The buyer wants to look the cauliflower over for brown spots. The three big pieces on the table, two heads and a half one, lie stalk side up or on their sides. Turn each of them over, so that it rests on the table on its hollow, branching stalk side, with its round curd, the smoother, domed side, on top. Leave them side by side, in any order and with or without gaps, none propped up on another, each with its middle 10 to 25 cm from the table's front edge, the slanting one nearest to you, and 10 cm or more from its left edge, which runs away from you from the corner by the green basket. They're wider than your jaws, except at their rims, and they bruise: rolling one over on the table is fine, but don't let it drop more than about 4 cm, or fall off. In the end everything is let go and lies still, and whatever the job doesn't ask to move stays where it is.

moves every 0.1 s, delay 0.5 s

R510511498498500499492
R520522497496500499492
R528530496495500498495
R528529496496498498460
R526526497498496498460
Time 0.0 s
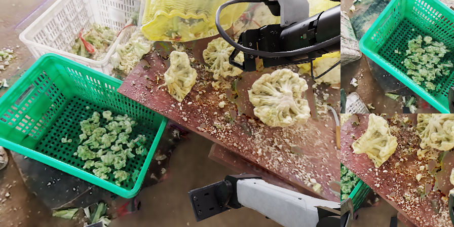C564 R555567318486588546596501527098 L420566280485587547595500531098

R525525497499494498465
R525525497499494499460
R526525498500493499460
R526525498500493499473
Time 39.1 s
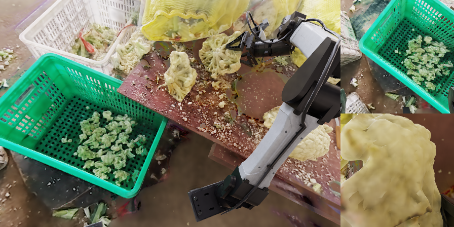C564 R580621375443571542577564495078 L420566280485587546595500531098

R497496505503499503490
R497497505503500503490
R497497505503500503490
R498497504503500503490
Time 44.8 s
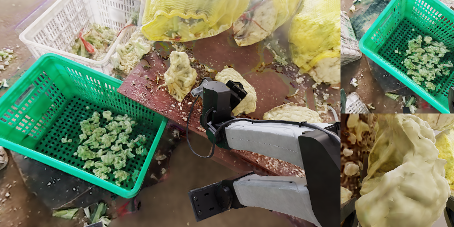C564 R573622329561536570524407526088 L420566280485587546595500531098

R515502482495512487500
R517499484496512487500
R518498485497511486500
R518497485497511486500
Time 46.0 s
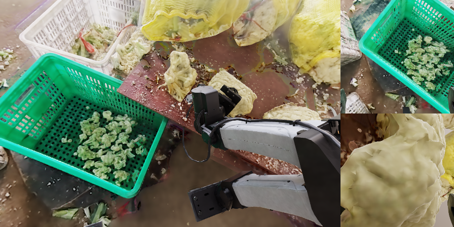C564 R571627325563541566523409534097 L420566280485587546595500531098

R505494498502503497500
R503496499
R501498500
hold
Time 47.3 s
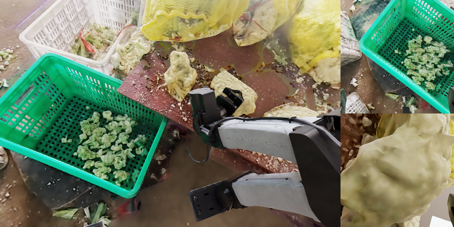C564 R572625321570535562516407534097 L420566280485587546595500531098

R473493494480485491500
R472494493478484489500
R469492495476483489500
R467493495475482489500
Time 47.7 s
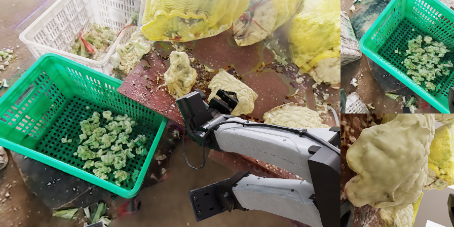C564 R565622318568535565510409539097 L420566280485587546595500531098

R464492497474482489500
R461491497473482489500
R473498496478486491500
R473498497479487491500
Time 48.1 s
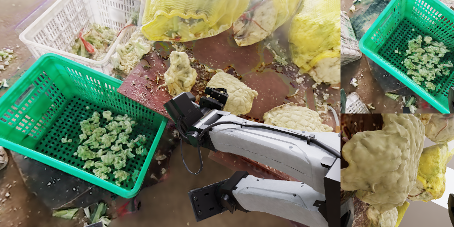C564 R556617317562537569494414551097 L420566280485587546595500531098

R472498498478487490500
R466495501479487491500
R462494506480488492500
R464496506479488490500
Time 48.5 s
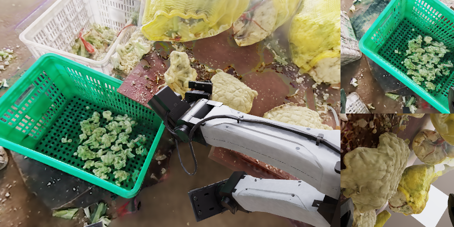C564 R544611319553542573477424561097 L420566280485587546595500531098

R462497508479488489500
R473501502482490492500
R473504504481490490500
R472507507479490486500
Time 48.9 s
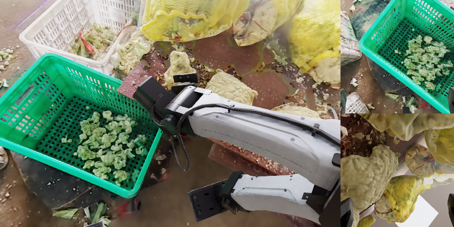C564 R535607322549546574465433565097 L420566280485587546595500531098

R472507509480491487500
R474511508479491485500
R480514505478490482500
R487513501480492485500
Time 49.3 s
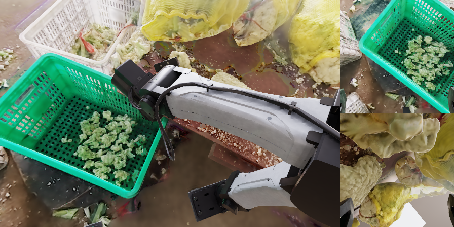C564 R525604326547550573454443568097 L420566280485587546595500531098

R491517499480492483500
R494518497478492481500
R494519498477492478500
R497520497476492476500
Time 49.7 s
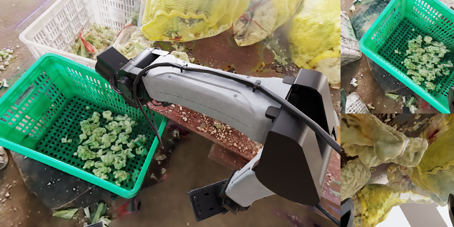C564 R515604333549551571443458570097 L420566280485587546595500531098

R503519494476492474500
R506516492476493474500
R507511491481495480500
R508509491481495479500
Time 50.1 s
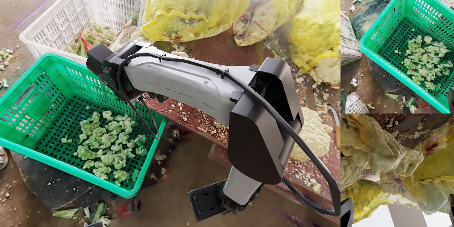C564 R512608336552551568433476570097 L420566280485587546595500531098

R509508490480494478500
R507507491483495481500
R509508489481495479500
R510508488480494477500
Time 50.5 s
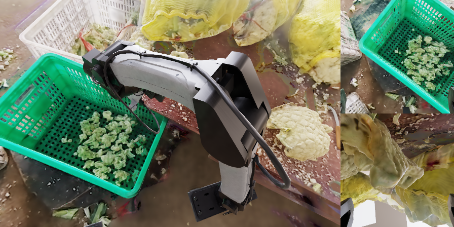C564 R511613336559550564426501568097 L420566280485587546595500531098

R508506489482495480500
R507504489485497485500
R505501490488498490500
R504500491490499492500
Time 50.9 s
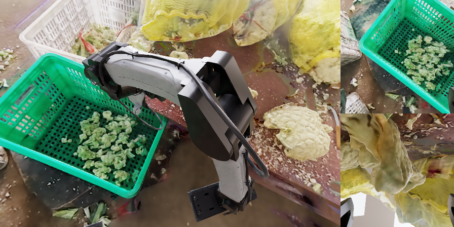C564 R512615336563548561425517564097 L420566280485587546595500531098

R503501491491499493500
R503501491491499493500
R504502491492500494500
R504503492493500495500
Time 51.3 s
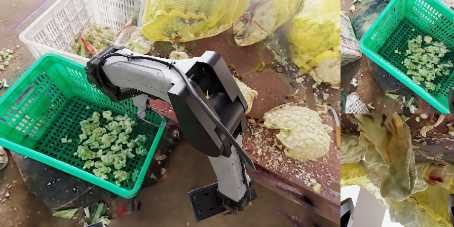C564 R513616336566545560425530559097 L420566280485587546595500531098

R504503494495501497500
R503502495496501499500
R501501497
hold
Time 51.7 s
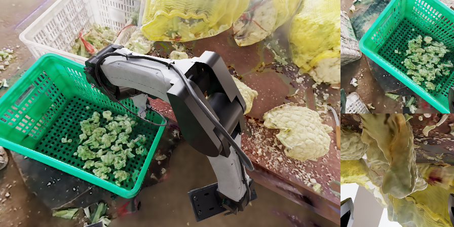C564 R513615335567544560426535557097 L420566280485587546595500531098

hold
hold
hold
R508509508502500502500
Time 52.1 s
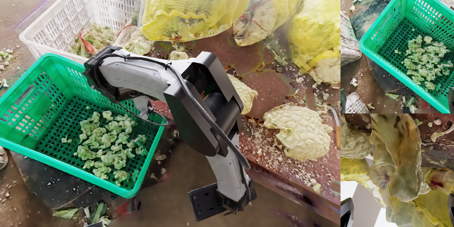C564 R514616333569545557427540556097 L420566280485587546595500531098

R517518516502499503500
R524521522503499503500
R526514528504500504500
R519503530507499506500
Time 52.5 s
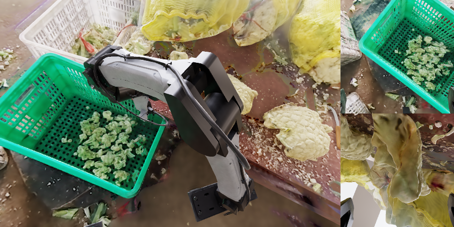C564 R514616333569546557427540556097 L420566280485587546595500531098

R514498528508498505500
R510496522508498504500
R506494518508498503500
R504490513508499502500
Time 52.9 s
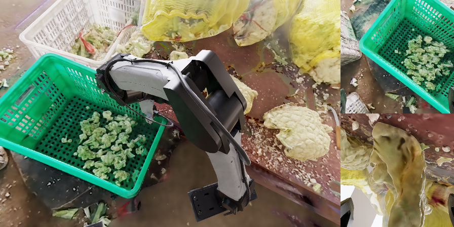C564 R521625336570547554429545554097 L420566280485587546595500531098

R503488510508499502500
R503486508507500502500
R504486506507500502500
R504486506507501501500
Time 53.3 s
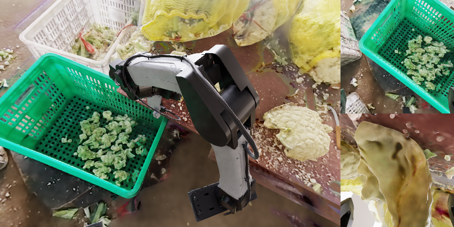C564 R525629341568549555427542553097 L420566280485587546595500531098

R504486506507501501460
R504488505506501501460
R503492504504501501460
R502492503504500500460
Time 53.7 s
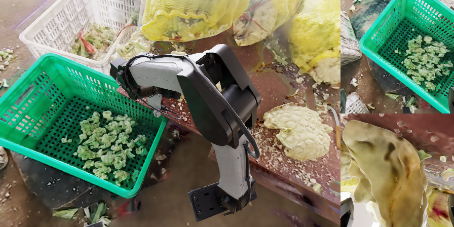C564 R524629342567549556426541553097 L420566280485587546595500531098

R501493502503500500460
R500493502503500500460
R501491499500503504490
R501489496498506509490
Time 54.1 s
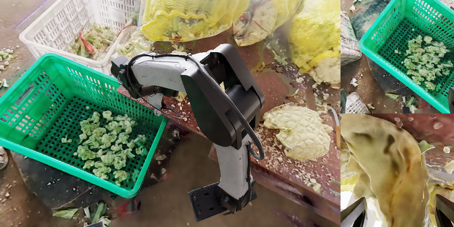C564 R525627343567548557425539554070 L420566280485587546595500531098

R502485493497509513490
R501482491496510517490
R501481489496510519490
R501483487496510519490
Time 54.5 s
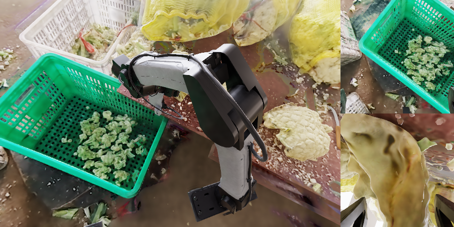C564 R526627343566548557425537555070 L420566280485587546595500531098

R501486487497510520490
R499490488498510520490
R497495491498508515490
R496500494498505510490
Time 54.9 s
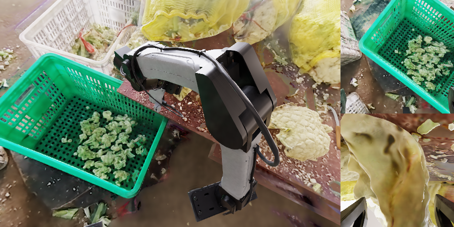C564 R527622342564558551426529560069 L420566280485587546595500531098

R495504496497503506490
R495504497498502505490
R495502498498502504490
R496502499498501503490
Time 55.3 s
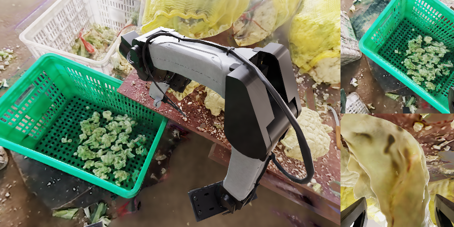C564 R528616339557568546427516567069 L420566280485587546595500531098

R496501499499501503490
R497501500
R498501500
hold
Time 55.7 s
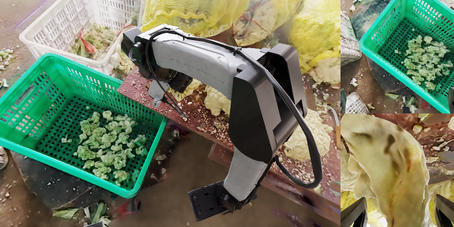C564 R528617338556570544428515568069 L420566280485587546595500531098

hold
hold
hold
hold
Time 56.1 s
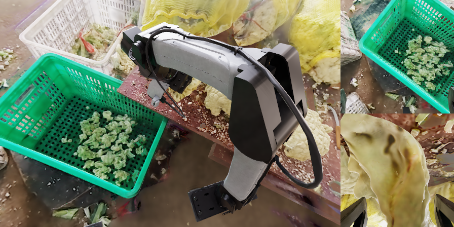C564 R527617338555572543428514568069 L420566280485587546595500531098

R501492500499503506490
R501482500498506514490
R502476501499508520490
R502473500502509524490
R501472499504508526490
R497474499505507527490
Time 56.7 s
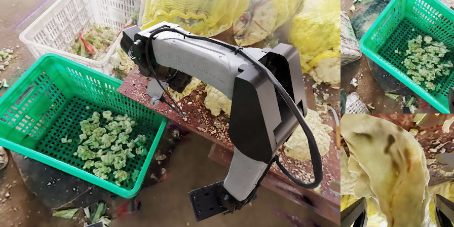C564 R527617338554573542428513569069 L420566280485587546595500531098

R495476501507506527490
R493478503508506528490
R493483505509505528490
R492486507511504529490
